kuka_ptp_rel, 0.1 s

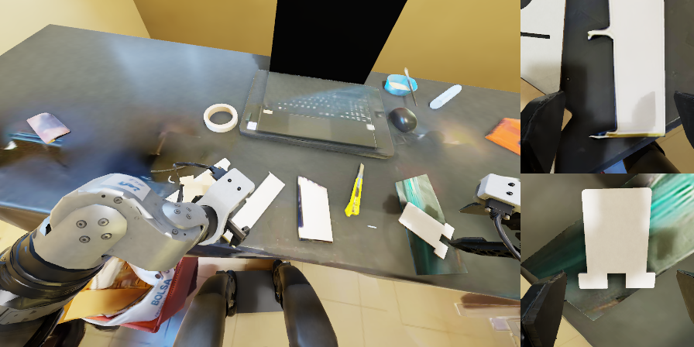R joints -21 -84 42 37 35 5 60, 188 -409 69, 13 14 -98, 70 -72 -1, 79. L joints -38 36 -35 -18 -90 81 50, 229 43 37, 29 -29 -91, -69 -73 1, 78. Camera 153 3 381, 45 -6 -89, -4 -100 5

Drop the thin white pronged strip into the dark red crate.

R: PTP_REL {A1 -0.05, A2 0.03, A3 0.01, A4 0.09, A5 -0.02, A6 -0.05, A7 0.06}
R: GRIP(79.3)
L: PTP_REL {A1 -0.39, A2 -0.36, A3 -1.69, A4 0.22, A5 0.03, A6 -2.12, A7 0.87}
L: GRIP(79.8)
